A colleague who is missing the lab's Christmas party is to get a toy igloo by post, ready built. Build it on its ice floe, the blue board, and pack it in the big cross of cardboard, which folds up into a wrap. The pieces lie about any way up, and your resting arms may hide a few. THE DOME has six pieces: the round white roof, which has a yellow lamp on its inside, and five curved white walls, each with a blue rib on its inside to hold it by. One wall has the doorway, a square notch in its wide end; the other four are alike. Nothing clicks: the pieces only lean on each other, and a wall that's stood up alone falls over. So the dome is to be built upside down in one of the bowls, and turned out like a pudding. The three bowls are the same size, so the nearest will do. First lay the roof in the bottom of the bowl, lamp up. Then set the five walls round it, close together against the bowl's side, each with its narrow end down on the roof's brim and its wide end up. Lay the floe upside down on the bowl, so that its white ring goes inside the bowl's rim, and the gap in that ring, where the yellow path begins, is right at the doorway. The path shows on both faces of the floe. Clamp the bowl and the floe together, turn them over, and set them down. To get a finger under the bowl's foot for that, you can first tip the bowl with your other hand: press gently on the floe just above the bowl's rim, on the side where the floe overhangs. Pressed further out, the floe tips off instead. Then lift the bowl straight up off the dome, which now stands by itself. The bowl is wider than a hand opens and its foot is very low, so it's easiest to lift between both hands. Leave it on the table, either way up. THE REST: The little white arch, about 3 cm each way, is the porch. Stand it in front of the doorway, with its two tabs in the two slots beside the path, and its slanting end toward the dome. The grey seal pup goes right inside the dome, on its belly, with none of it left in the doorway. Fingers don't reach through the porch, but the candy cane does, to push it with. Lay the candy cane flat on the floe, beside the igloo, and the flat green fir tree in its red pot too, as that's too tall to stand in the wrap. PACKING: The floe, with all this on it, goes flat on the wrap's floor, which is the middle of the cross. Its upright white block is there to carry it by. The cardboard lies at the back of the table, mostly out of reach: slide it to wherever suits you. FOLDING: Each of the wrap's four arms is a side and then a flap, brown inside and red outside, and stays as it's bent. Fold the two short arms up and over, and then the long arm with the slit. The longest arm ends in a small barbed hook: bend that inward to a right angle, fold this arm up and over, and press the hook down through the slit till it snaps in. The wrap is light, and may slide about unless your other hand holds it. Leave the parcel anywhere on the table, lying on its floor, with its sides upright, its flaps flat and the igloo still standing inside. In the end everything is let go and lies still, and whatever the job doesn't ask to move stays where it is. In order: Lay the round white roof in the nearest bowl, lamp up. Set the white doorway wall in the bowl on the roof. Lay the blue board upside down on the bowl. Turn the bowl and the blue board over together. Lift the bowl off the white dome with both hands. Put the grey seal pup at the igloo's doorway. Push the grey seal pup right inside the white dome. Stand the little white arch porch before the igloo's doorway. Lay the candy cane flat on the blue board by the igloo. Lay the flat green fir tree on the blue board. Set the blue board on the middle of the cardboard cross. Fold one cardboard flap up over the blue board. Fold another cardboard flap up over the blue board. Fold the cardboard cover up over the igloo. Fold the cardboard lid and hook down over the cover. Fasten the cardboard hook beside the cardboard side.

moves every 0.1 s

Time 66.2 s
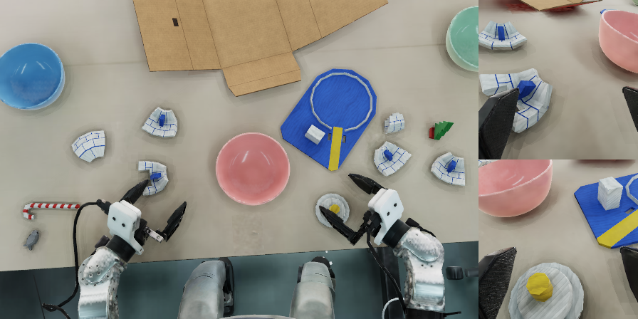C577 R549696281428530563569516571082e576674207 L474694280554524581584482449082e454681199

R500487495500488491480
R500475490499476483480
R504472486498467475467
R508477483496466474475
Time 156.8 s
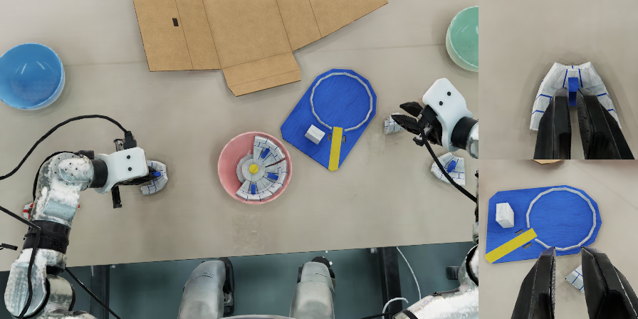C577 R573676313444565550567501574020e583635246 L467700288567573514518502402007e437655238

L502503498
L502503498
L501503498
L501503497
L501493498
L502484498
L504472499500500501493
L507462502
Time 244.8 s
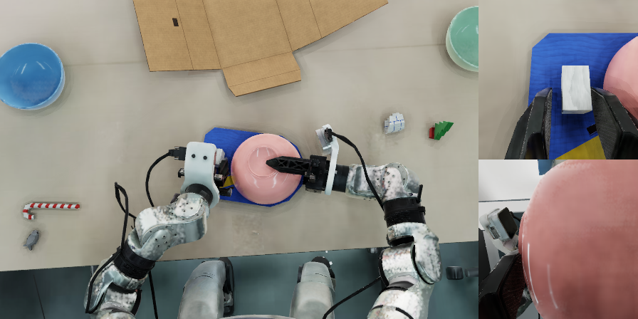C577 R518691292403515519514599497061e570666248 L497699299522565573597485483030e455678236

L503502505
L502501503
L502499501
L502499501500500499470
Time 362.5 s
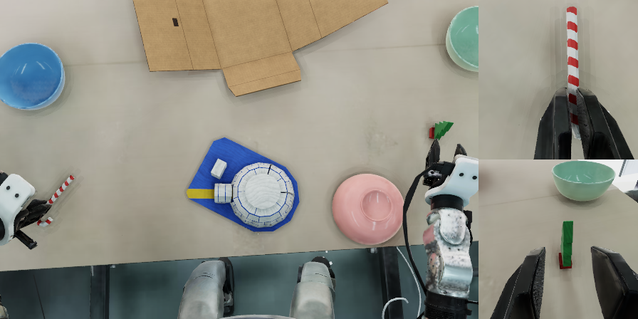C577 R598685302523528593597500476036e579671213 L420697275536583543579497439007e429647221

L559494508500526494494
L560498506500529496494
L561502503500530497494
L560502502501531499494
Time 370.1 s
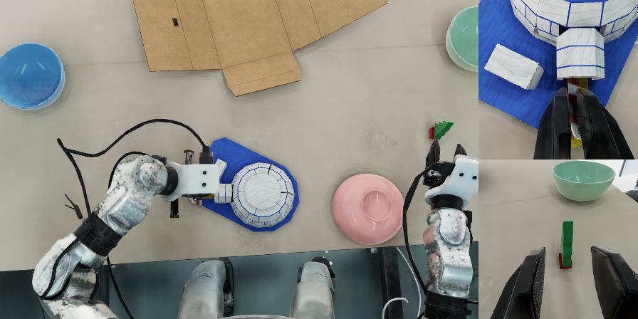C577 R598685302523528593597500476036e579671213 L493701281558581500499500400007e443661243

L490500501
L483500501
L478500501
L474499501
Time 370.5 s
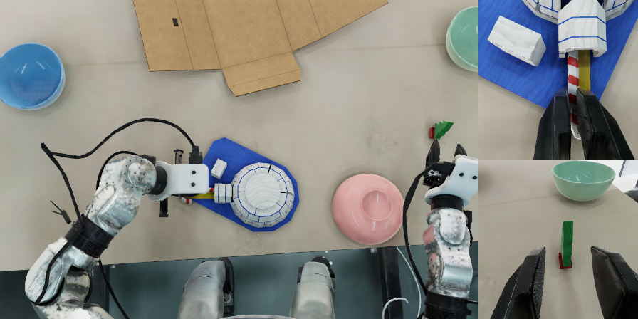C577 R598685302523528593597500476036e579671213 L487701281557582500499501400007e441660241

L472499501
L472498501
L472497502500500497493
L478491502500497495493
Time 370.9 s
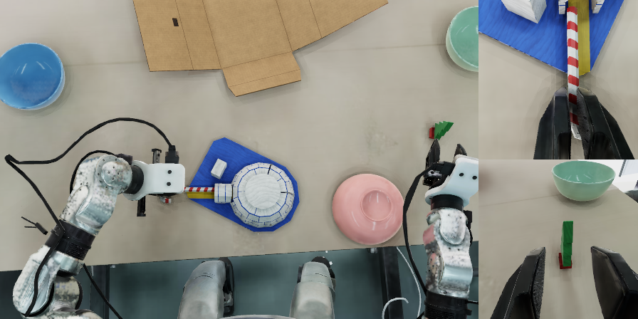C577 R598685302523528593597500476036e579671213 L477701281558581501499501400007e438658238

L483487502500494492493
L495484503500488489493
L504483505501482487493
L510482506502478486493
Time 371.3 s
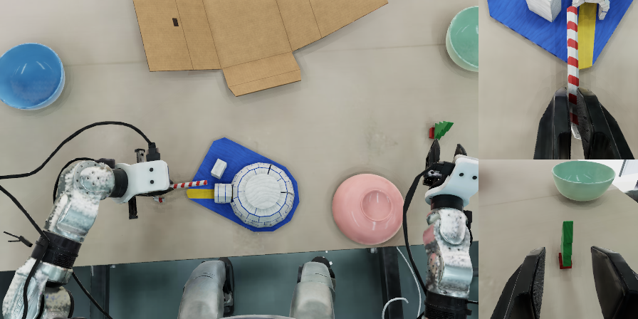C577 R598685302523528593597500476036e579671213 L476697282566574511514502401007e435657234

L512481506502477486493
L512484507502476488493
L512487508502476490493
L511491507502475493493
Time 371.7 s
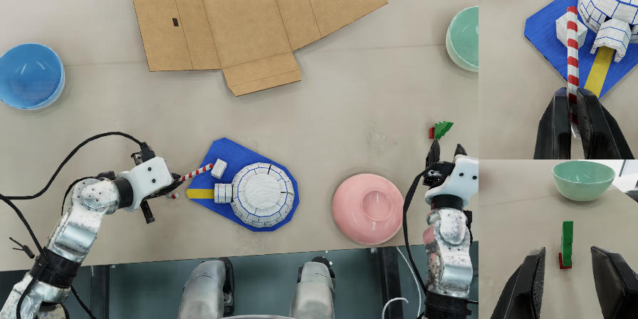C577 R598685302523528593597500476036e579671213 L481692285569564534542502409007e434659229

L511494507502474495493
L512496506501474496493
L511498505500474497493
L508504504496475501493
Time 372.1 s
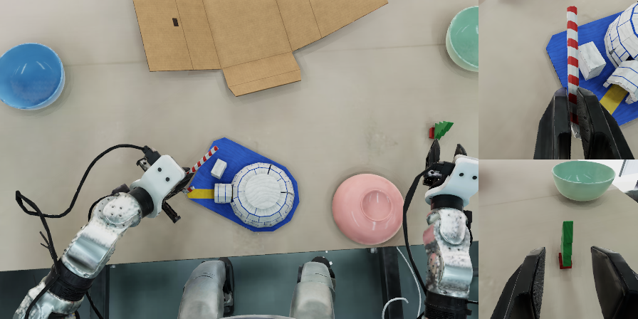C577 R598685302523528593597500476036e579671213 L486691289557560556569502428007e437665228

L507510503493476504493
L506514502490477507493
L506517500489477508493
L501514497491486507493
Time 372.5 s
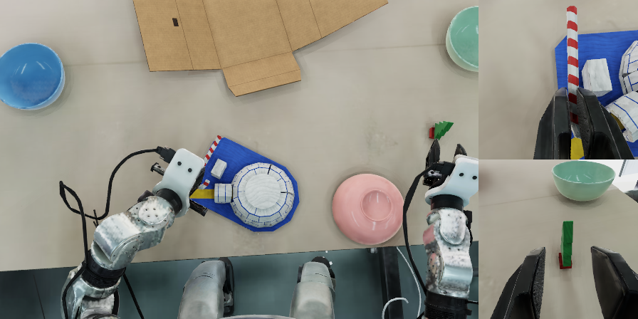C577 R598685302523528593597500476036e579671213 L490694292537567564586500450007e447674235

L496510495494495505493e506503503
L493505497498499503493e494496499
L500504497
L503503497
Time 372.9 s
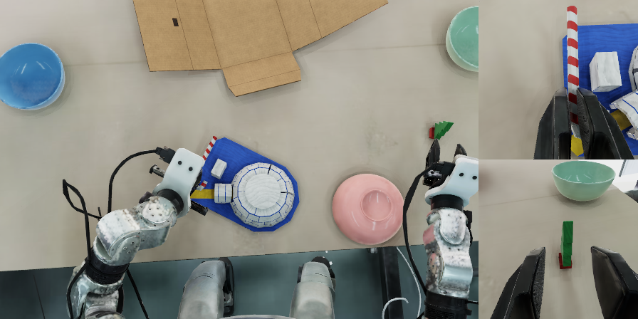C577 R598685302523528593597500476036e579671213 L489695292533570564588502453007e449675236

L502504496
L502504496
L501504496
L502504496
L502504496
L501504496
L502504496
L502504496
L501504496
L502504496
L502504496
L501504496
L502504496
L502504496
L501504496
L502504496
L502504496
L501504496
L502504496
L502504496
L501508496495500502493
L502512496492500503493
L502514496491500504493
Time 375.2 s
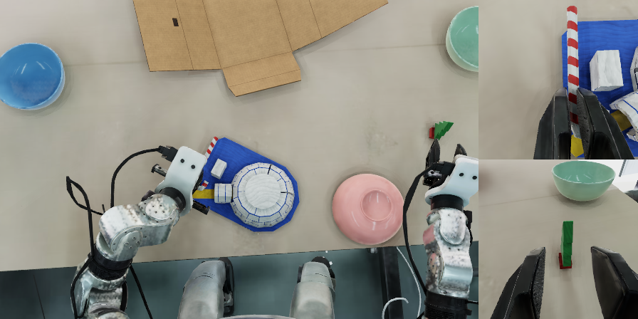C577 R598685302523528593597500476036e579671213 L489696292530573561589502454007e450675237

L501513496492500503493e496492506
L501513495493501503493e492490505
L502510495495501501493
L505509496496501500493
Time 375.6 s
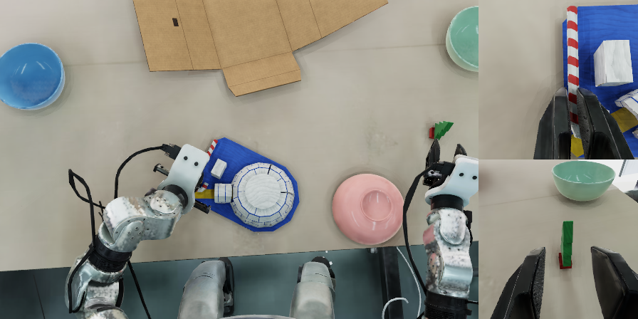C577 R598685302523528593597500476036e579671213 L489699291528577557589502454007e449673239

L502508497497501500493
L501507498e494494501
L501504498e494494500
L501503498
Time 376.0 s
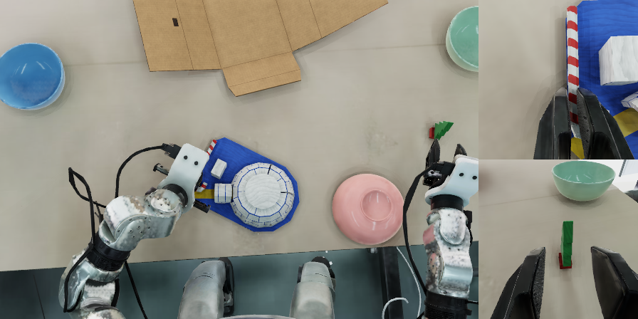C577 R598685302523528593597500476036e579671213 L488701292527578556589502454007e448671239

L504502496
L502502497
L501502498
L501502498
L501502498
L500502498
L500502498
L500502498
L500502498
L500502498
L500502498
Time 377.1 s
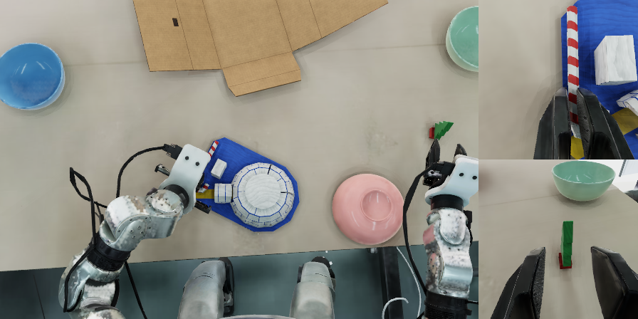C577 R598685302523528593597500476036e579671213 L489701291528578555588501453007e448671239

L500502498
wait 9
L501502499
L501503498
L500502499
hold
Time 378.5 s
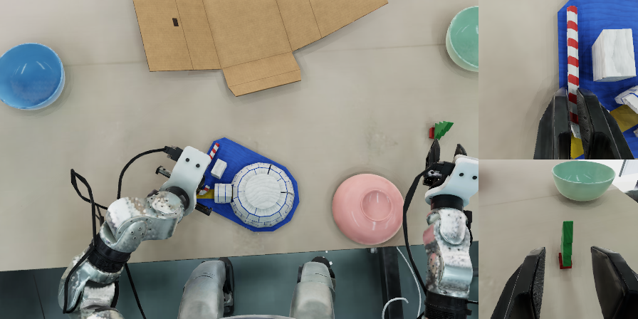C577 R598685302523528593597500476036e579671213 L489702290529579555588500453007e447672239

L500501500500500501514
L500501500500500501508
hold
hold
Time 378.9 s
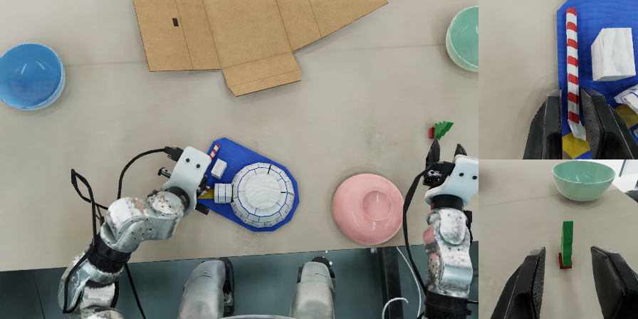C577 R598685302523528593597500476036e579671213 L489702290529579554588500453015e447672239

hold
hold
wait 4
R504506508501497500500
R507511514501494500500
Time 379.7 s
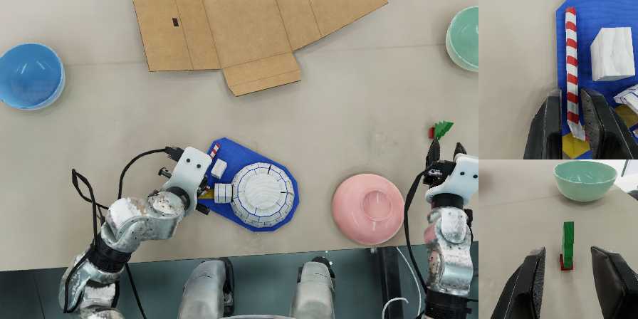C577 R598686304521527594598501478036e579671214 L489702290529579554588500453015e448672239

R507511512500495499500
R506510510499496499500
R505507512500496499500
R505506512500496499500
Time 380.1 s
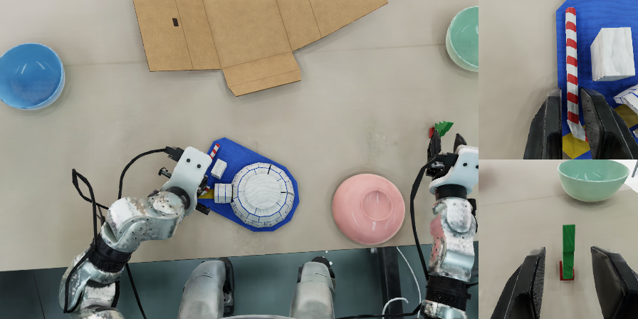C577 R600689308516527595599502483036e579672219 L489702290529579554588500453015e448672239

R504505507
R502504506
R501502508
R501501509
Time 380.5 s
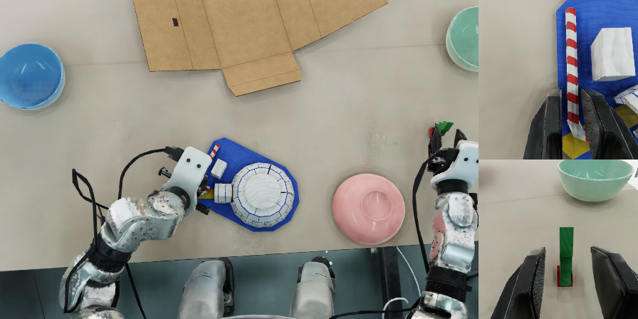C577 R601691311515527595599502484036e579671223 L489702290528579554588501453015e448672239

R501501507
R501502507
R501502508
R500500506
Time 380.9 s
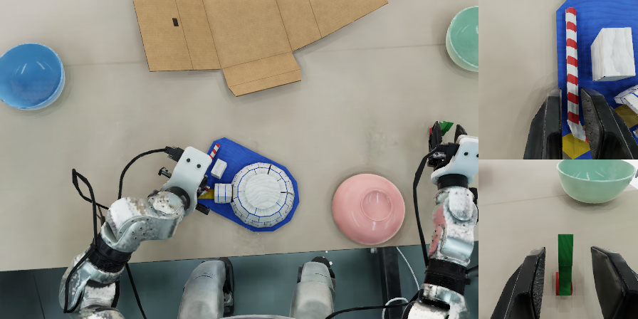C577 R602691313515527595599502484036e579671225 L489702290528579554588501453015e448672239

R499500503
R498500502500499499465
R498499502500499499465
R498499502500499499481
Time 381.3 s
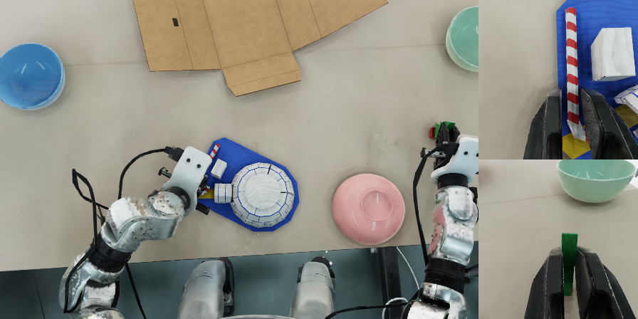C577 R602691313515527595599501484010e579671226 L489702290528579554588501453015e448672239

R498499502500499499492
R498499502500499499492
R498499502500499499492
R498499502
R498499502
R499499502
hold
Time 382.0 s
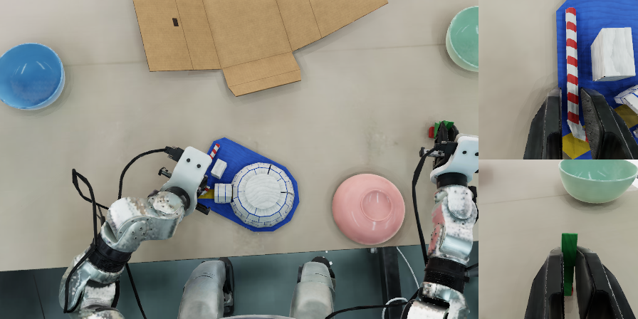C577 R602691313515527595599501485010e579671226 L489702290528579554588501453015e448672239

hold
hold
hold
R500489500 L499495499
R500479500 L499489498
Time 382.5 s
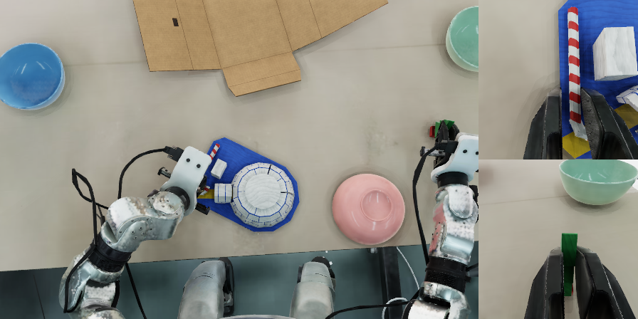C577 R602690313514527595599499485010e579671226 L489702290527579554588502453015e447671239

R488472499500498504492 L499480496503500498500
R478471498499496508492 L499474495506500496500e486490495
R454479498497489515492 L504469495510501491500e484491490
R436486497496484520492 L511467496512501487500
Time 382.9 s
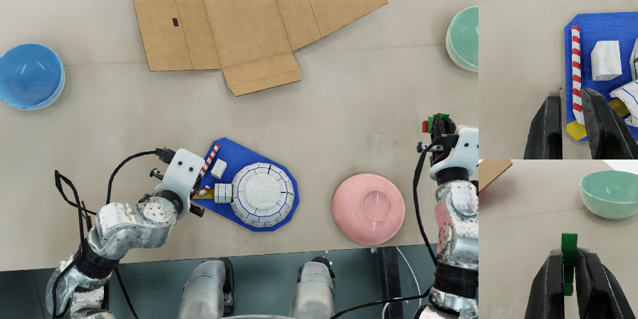C577 R591681313504530595599508494010e582668224 L488693289530573561589502454015e444669237

R424493496494480522492 L526467501513503481517
R420494495493478522492 L532467508515504479517
R418495494492476521492 L532472511516504479520
R416495494491474520492 L529474511516504480513
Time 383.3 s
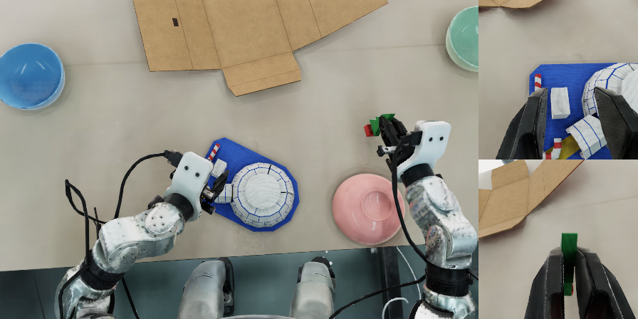C577 R565678311472535589593531517010e580669227 L499683291549552569585489448039e446673234

R416496493490472518492 L524474510517503482512
R416497492490471516492 L522475507518504484507
R419498491490471514492 L517478504516504488500
R422500490489471513492 L514479502515504490500
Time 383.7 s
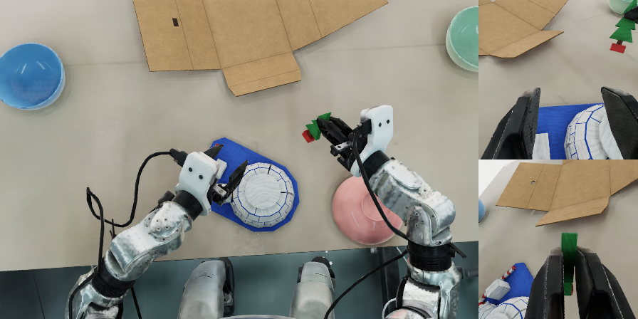C577 R536675309439536571577548542010e577669237 L506676294559529575580486442048e448677231

R432500491490473510492 L509487500509503494500
R440501491491476508492 L504494499504501497500
R451501492492480506492 L502498498
R458501492493483504492 L502499498
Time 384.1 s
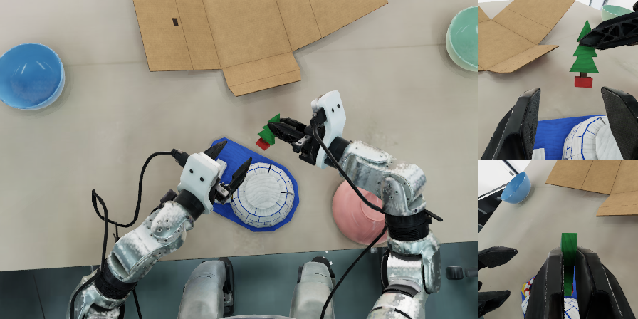C577 R518674307421535550560557555010e571667246 L507674295561523576579488440048e449677231

R475502495495490502492 L502499498
R488502496497495501492 L502499497
R495500498 L502499497
R495498498 L502499498
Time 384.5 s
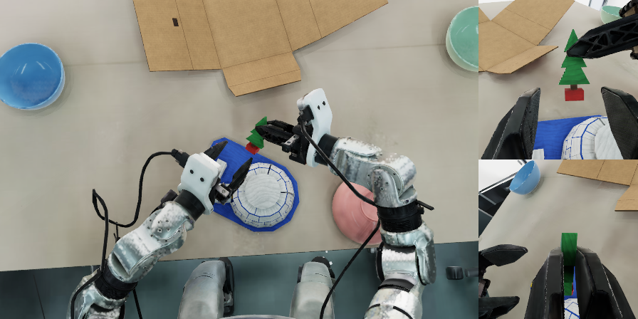C577 R513675306417536542555560557010e569666249 L507673294561523576579488440048e449677231

R496498499 L502500498
R496497499 L502500498
R495497499 L501500498
R496497499 L501500498
R496497499 L501500498
R496497499
R496497499
R496497499 L501500498
R496497499 L501500498
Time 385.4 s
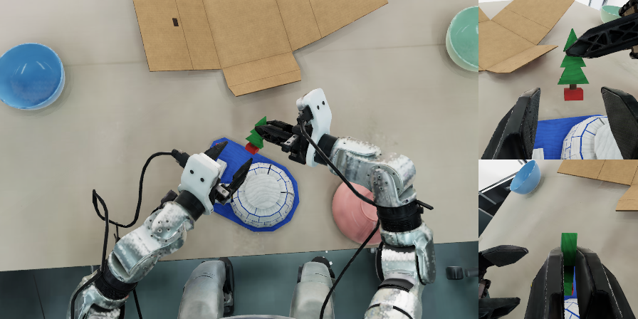C577 R513675306417536542555560558010e569666249 L507674294561523576579487440048e449677231

R496498499 L501499498
R497498499
R497498499
R497498499
R497498499
R497498499
R497498499
R497498499
R497498499
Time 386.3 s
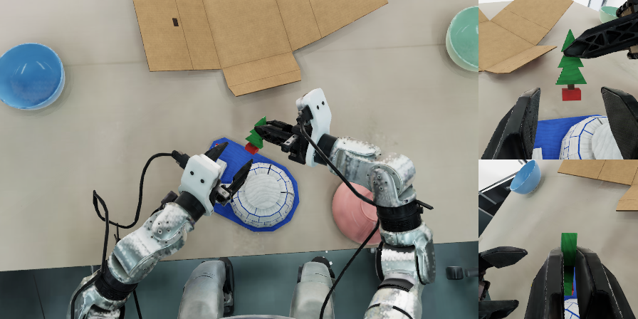C577 R512675306417536542555560558010e569666250 L507673294561523576579487440048e449677230

R497498499
R498498500
R498498500
R498498500 L507503507499501499500
R498498500 L513505512498501498500
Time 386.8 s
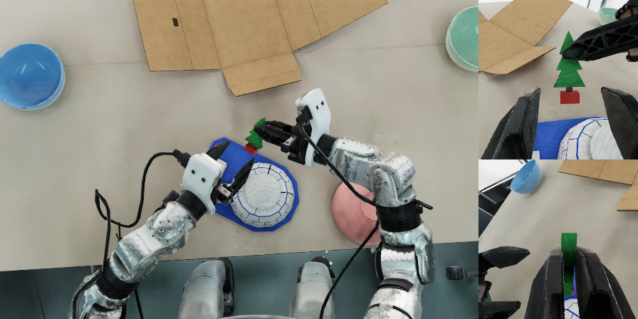C577 R512675306416536541555561558010e569666250 L509673295562522575578485440048e450678231

R498498500 L511506512
R498498499 L508506511499500500500
R499499499 L508504510
L509503510499501500500
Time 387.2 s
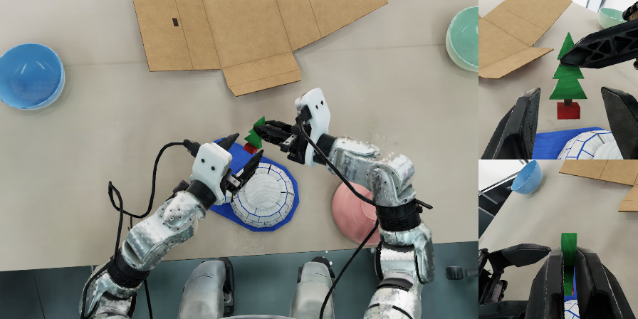C577 R512674306416536541554561558010e569666250 L512675299563522575578483440048e453678235

L506502507
L504502506
L505501506
L506501507
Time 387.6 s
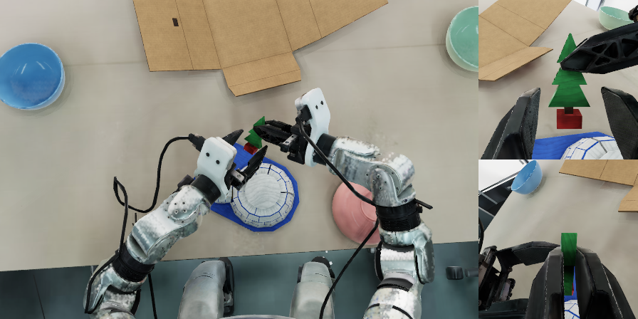C577 R512674306416536541555560558010e569666250 L514676301563523574578482440048e455678237

L505501507
L505501507
L504500505
L502499503
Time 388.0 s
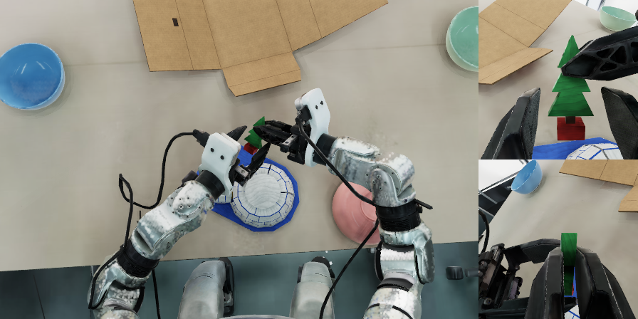C577 R512674306416536541555560558010e569666250 L515677302563524574578482440048e456678238

L501498502501500500460
L501498502502500500460
L501498501501500500466
L502497500501501500473
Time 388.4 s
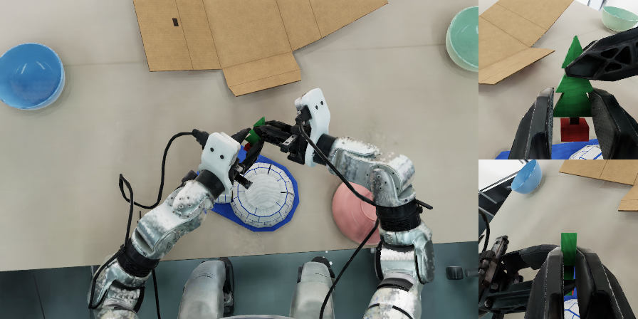C577 R512674306416536541555560558010e569666250 L515677303562523575578483440027e456678238

L502498500501501500473
L502498500501501500473
L502497500
L502497500
L502498500
L502498500
L502497500
L502497500
L502497500
L502498500
L502498500
L502497500
L502498500
L502498500
L502498500
L502498500
L502498500
L502498500
L502498499
L501499499
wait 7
R500500500500500500520
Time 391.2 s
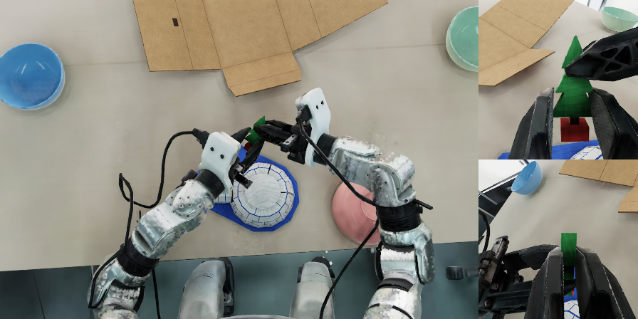C577 R512674306416535541554561558012e569666250 L515677303563523574578483440027e456678238

R500500500500500500520
R501501501500501500514
R503502502 L498501502
R503502502 L498501502
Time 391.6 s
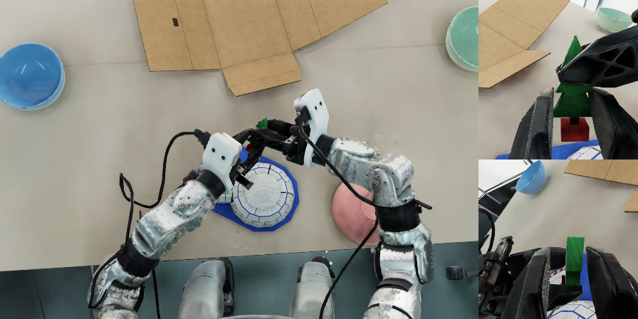C577 R511674305415534540553562559028e569666250 L516676302564522574577483439027e456678238

R503502503 L499500502
R503502503 L499501502
R503502503 L499501501
R504503503 L498501501
R504503503 L498501501
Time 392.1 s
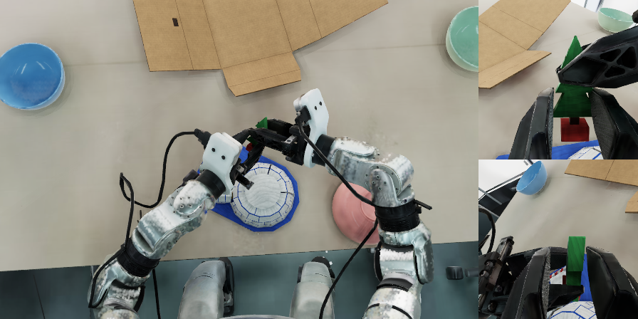C577 R511673305415534540552562559028e569666250 L516676302564522574577483439027e456678238

R504503503 L499501501
R504503503 L498501501
R506502502 L498501501
R509501500 L499501501
R518497495 L498501502
